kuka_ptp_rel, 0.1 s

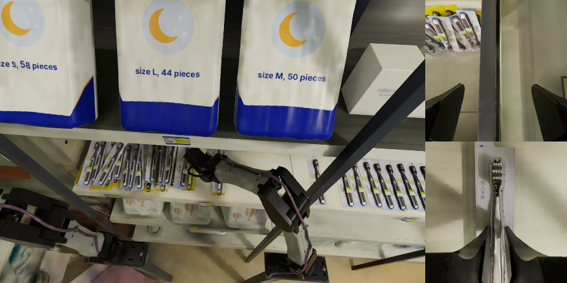R joints 53 117 82 -35 41 42, 332 -30 45, 68 -20 -70, -4 -97 24, 17. L joints 91 93 88 -86 29 -89, 108 590 213, 48 0 -87, 0 100 0, 87. Camera -110 -17 912, 55 3 -84, 7 -100 2

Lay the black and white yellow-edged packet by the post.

R: PTP_REL {A1 -1.52, A2 -2.70, A3 -3.09, A4 2.70, A5 -1.15, A6 -1.61}
R: GRIP(3.2)
L: GRIP(87.0)
